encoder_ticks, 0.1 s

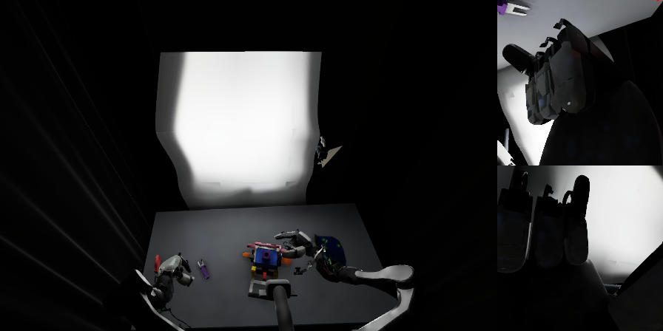R joints -55 -52 54 22 42 20, 413 -87 227, 11 93 36, -90 -7 44, 90, tips 24 136 75, 30 18 84, 25 75 10, 40 75 -2, 55 74 -17. L joints 83 -36 48 -45 -47 32, 359 314 100, 25 -85 -46, 91 37 -20, 23, tips 35 -99 69, 35 -49 71, 16 -73 11, 31 -72 -3, 44 -72 -18. Camera -56 55 1193, 70 -2 -71, -4 -100 -2
1424,1451,2665,2294,2531,2271,90,24,136,75,30,18,84,25,75,10,40,75,-2,55,74,-17,2990,1635,2598,1533,1514,2414,23,35,-99,69,35,-49,71,16,-73,11,31,-72,-3,44,-72,-18

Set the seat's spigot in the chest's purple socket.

1401,1453,2675,2229,2554,2374,95,24,136,75,30,18,84,25,75,10,40,75,-2,55,74,-17,3056,1656,2572,1470,1484,2445,30,35,-98,69,35,-49,70,16,-73,11,30,-72,-4,44,-72,-18
